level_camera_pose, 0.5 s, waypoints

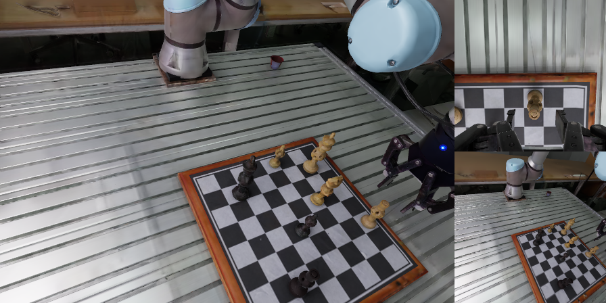R 372 377 270, 0 100 0, 42 1 -91, 52. Camera 500, 12 74 66, 99 -16 0
R593594318500600500542501409052

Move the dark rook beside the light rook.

R555594287500600500542500409052
